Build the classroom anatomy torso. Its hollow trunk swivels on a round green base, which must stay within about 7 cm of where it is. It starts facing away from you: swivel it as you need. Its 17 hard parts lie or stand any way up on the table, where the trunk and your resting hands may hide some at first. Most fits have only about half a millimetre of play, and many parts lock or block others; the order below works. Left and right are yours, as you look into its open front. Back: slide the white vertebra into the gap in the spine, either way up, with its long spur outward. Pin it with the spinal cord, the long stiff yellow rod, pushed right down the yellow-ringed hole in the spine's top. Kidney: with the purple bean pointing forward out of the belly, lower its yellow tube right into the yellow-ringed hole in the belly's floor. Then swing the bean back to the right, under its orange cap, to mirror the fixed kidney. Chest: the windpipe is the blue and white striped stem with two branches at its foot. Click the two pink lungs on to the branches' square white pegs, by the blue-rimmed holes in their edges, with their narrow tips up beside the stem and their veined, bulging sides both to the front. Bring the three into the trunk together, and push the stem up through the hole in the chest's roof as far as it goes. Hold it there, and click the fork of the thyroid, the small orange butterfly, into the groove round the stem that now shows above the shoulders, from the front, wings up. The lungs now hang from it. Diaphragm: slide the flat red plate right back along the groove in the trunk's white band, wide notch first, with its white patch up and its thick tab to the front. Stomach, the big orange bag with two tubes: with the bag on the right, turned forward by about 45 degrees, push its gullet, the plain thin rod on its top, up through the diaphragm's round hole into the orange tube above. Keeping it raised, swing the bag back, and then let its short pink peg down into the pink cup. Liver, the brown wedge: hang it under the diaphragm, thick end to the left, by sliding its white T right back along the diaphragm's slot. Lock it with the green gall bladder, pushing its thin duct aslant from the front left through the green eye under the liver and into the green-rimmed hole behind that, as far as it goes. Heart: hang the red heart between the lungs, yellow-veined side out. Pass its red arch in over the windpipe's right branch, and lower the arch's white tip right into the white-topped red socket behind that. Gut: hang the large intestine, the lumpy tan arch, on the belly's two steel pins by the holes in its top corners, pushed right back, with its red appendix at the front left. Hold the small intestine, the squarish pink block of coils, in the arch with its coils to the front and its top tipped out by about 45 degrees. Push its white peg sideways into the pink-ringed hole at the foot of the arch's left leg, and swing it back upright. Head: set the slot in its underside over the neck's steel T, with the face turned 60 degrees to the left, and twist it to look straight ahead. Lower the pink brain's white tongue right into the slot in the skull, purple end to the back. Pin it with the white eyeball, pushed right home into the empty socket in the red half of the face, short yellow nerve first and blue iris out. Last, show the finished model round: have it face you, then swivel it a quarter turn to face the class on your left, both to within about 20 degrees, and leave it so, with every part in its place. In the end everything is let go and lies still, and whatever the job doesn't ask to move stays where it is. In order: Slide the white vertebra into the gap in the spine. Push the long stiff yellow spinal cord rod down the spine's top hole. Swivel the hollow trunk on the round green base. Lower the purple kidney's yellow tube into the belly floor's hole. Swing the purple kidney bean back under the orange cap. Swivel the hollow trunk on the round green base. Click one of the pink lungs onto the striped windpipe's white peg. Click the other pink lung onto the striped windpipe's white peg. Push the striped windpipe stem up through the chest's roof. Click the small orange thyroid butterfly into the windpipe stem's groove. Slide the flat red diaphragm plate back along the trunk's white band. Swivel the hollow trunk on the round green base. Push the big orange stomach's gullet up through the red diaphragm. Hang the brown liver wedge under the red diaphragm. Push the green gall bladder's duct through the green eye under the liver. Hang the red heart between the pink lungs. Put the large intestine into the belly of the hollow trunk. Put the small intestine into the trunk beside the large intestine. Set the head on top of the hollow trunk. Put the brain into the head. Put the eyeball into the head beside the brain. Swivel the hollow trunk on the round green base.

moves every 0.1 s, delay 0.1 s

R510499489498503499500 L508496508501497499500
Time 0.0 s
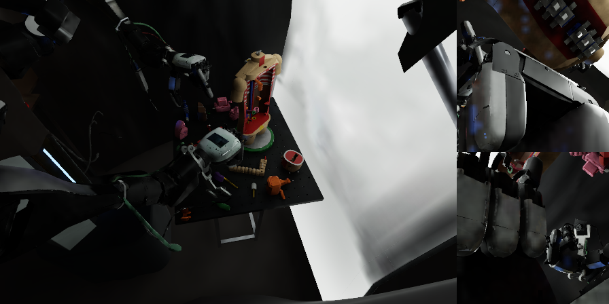C549 R493635363481564575431545444096 L471618413502547412588458479099

R519498477496507499500 L515492514502494498500
R526497469494509499500 L520489519503491498500
R519497478496506499500 L513491512501494498500
R517496478497506498500 L511491511501495499500
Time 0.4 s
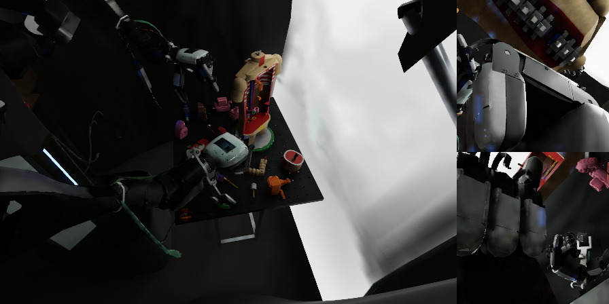C549 R499635356488568573427543447096 L476616419509550414589457485099

R519496473496508498500 L514490515502494499500
R522495468495509499500 L517487519501492498500
R516496477497506499500 L512491514500494499500
R515494477497506499500 L510492513500495500500
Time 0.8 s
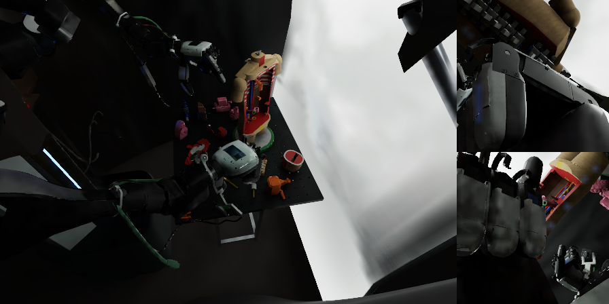C549 R506634346495571570423542452096 L481613425517552417589456491099

R516494472496507499500 L512490516501493499500
R519493467496509499500 L514486521501492499500
R515494475497507499500 L509490513500495499500
R513493476497506499500 L504495505
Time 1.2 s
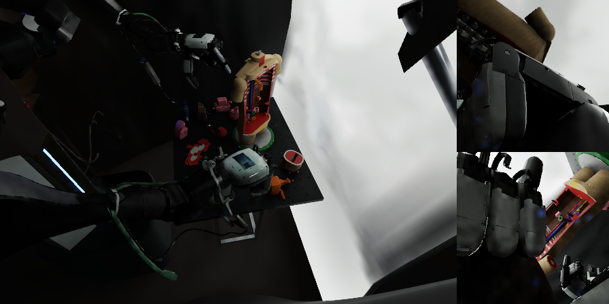C549 R512632337502574567419540458096 L485610432525554420589455498099

R514492472497507499500
R516491466496509499500 L500500497
R512492475497507499500 L500500497
R511491475498506499500 L500499497
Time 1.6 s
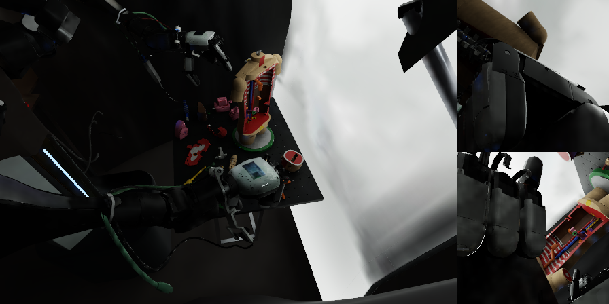C549 R517630327509577563416539464096 L486609433526554420589455499099

R511491471498507500500 L500499497
R513490464497509500500 L500500498
R510492474498506499500
R509490474498506499500
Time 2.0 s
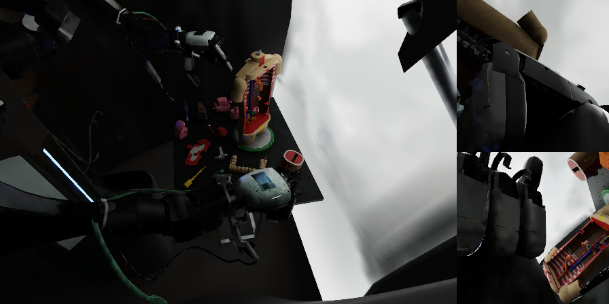C549 R521627316514579560413538470096 L486609433526554420589455499099

R508490470497508499500
R509488464497509499500
R507491475499506499500
R506490474499506499500
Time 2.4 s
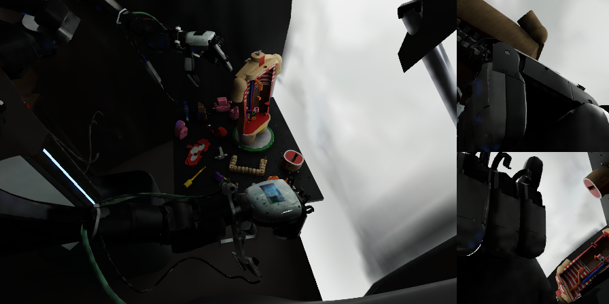C549 R524624306520581555411538477096 L486609433526554420589455499099

R506489469498508500500
R506487464498509500500
R504489474499506500500
R503488473499507499500
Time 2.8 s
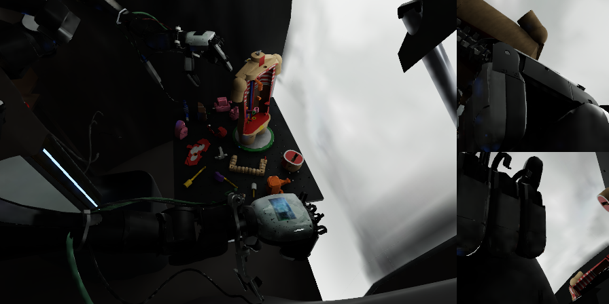C549 R526620295525582552409538484096 L486609433526554420589455499099

R503488469499508500500
R503487467499508500500
R502489474499506499500
R501490478499505499500
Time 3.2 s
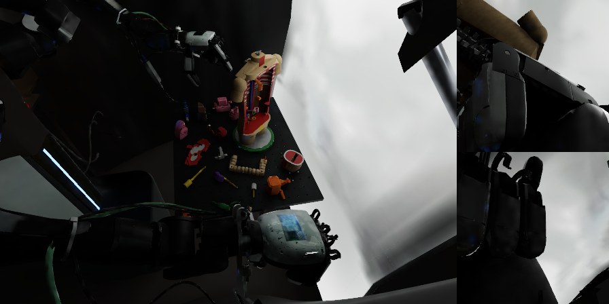C549 R527617285530582548408538492096 L486609433526554420589455499099

R500492480499505500500
R500493482499505500500
R500493485500504500500
R500493488
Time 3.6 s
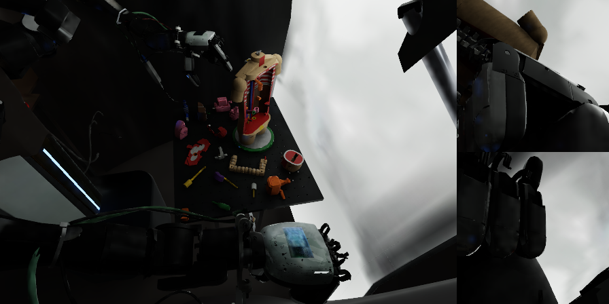C549 R527614278533583545407538497096 L486609433526554420589455499099

R499495490500502500500
R499496490
R500496491500502500500
R500496491499503500500
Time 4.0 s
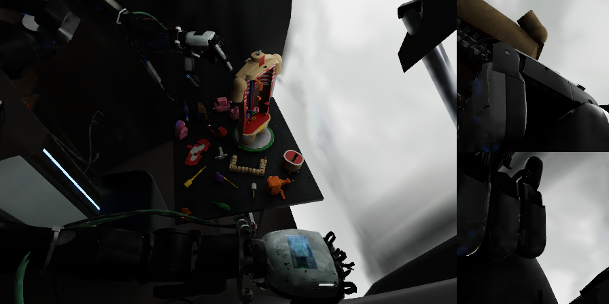C549 R527612275534583545407538500096 L486609433526554420589455499099

R500496492
R500498496
R500499497
hold
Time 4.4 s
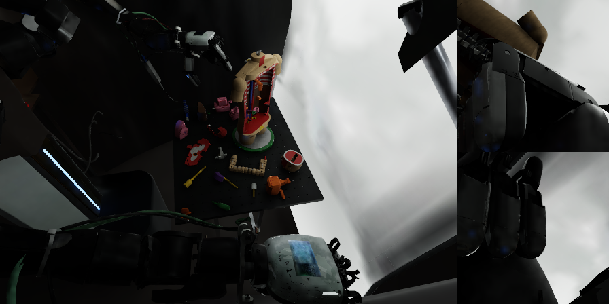C549 R527611273535583544408538502096 L486609433526554420589455499099

hold
hold
R499507512502499501460
R499515525504498502460
R499521534506496504460
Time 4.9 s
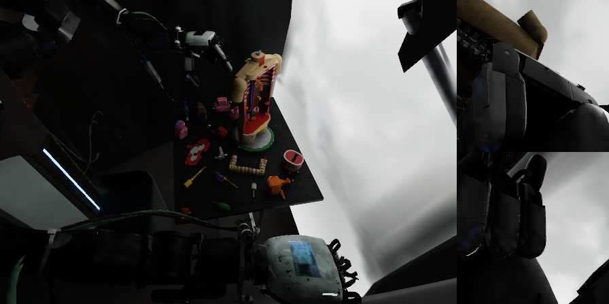C549 R527612273535582545408538503077 L486609433526554420589455499099

R500516527505496503460
R499516528504496503471
R498517531505497504485
R498518535506496504495
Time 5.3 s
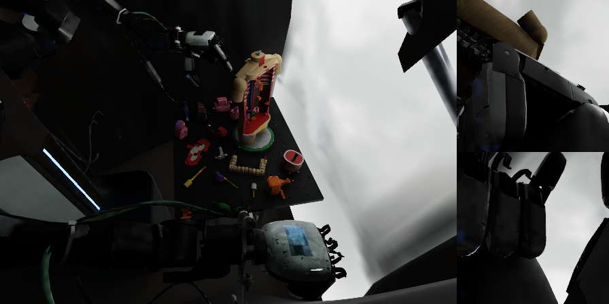C549 R526618283530581550406534501031 L486609433526554420589455499099

R497519539507495504500
R495520541506495505500
R495518540506496505500
R494517540507496504500
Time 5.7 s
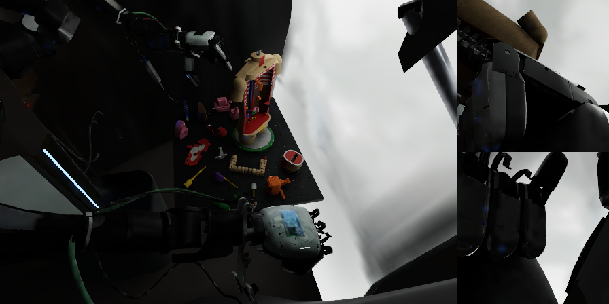C549 R526624295523579557404529499029 L486609433526554420589455499099

R493516541507495504500
R493516540506495504500
R492514539505495505500
R491514540505495505500
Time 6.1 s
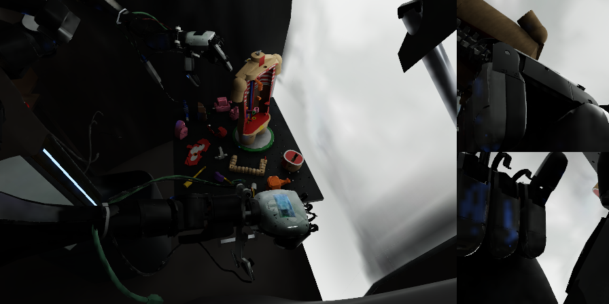C549 R523630309516575564403524496029 L486609433526554420589455499099

R490512540506495505500
R489512541506495505500
R488511541506495504500
R488511540506495504500
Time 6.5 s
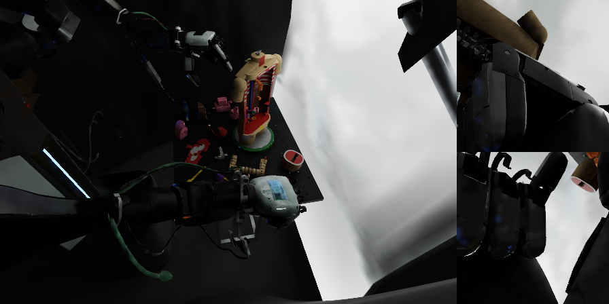C549 R520635322508571570402519492029 L486609433526554420589455499099

R486510540505494505500
R486509540505494505500
R486508539505494505500
R484508539505494505500
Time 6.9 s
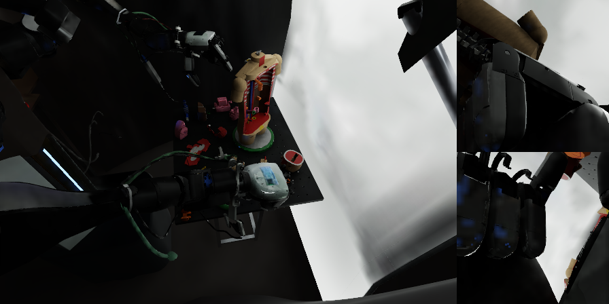C549 R516638335500567574402514487029 L486609433526554420589455499099

R483506540505494505500
R483506539505494504500
R481505539505494504500
R480504539505494505500
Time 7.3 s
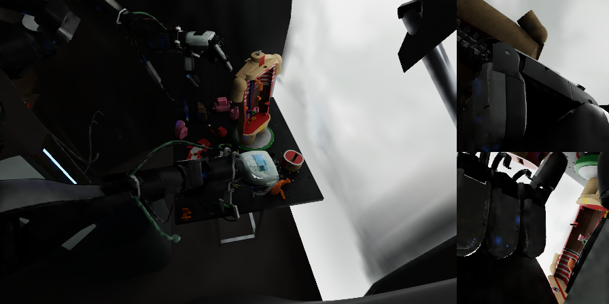C549 R510641349491562578402509481029 L486609433526554420589455499099

R480503538505494505500
R480502537505494505500
R478502537504494505500
R479501535504494504500
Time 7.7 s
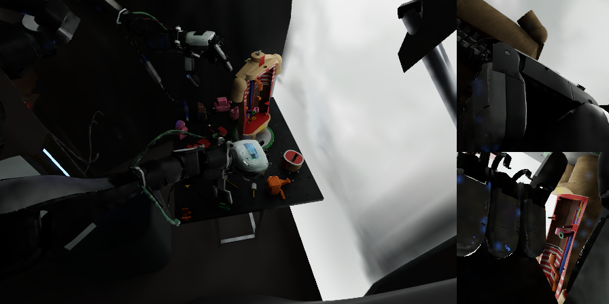C549 R504642361482557580403504475029 L486609433526554420589455499099

R485500525503495503500
R487500520502496502500
R488499517502497502500
R489499516502497502500
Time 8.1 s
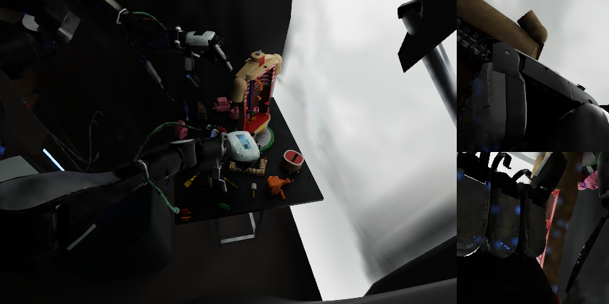C549 R498643370475553581405501470029 L486609433526554420589455499099

R490499515502497502500
R492499513502498502500
R493499511
R493499510501498501500
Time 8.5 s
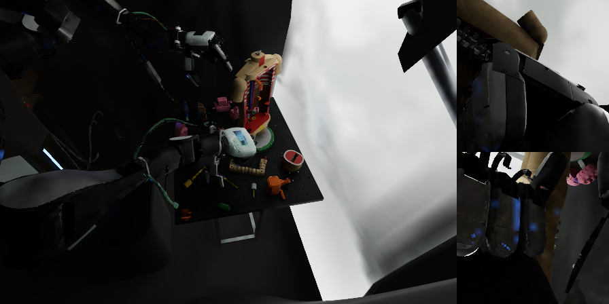C549 R495642374472551581405500468029 L486609433526554420589455499099

R493500510
R494499509501498501500
R494499509
R496499506
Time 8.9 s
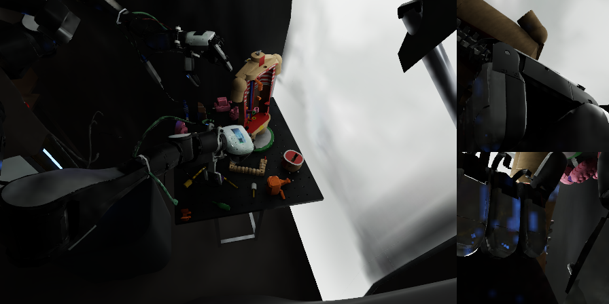C549 R493643377470550581406499466029 L486609433526554420589455499099

R497499504
R498499503
R499499502
R499499502
R499499502
R499500502
hold
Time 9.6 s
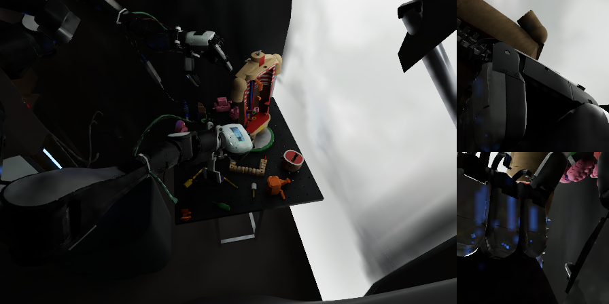C549 R493642378470550581406499466029 L486609433526554420589455499099

hold
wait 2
R497513507
R494525515
R492526514
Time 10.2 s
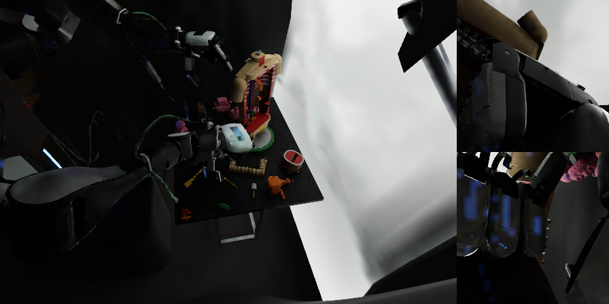C549 R493644380471549582406500466029 L486609433526554420589455499099

R492520512
R495516510
R499511505500500500472
R500506501500500500472
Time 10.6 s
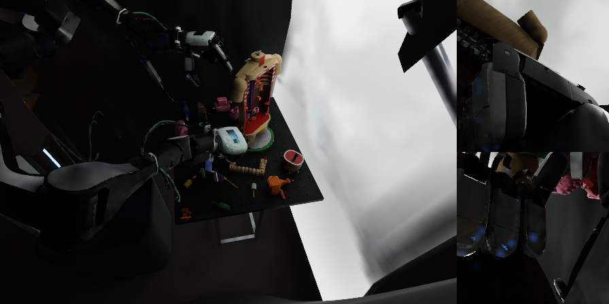C549 R490651384469549581406499465023 L486609433526554420589455499099

R500502500500500500485
R500501499499500500494
R500501499499500500494
R500501500500500500494
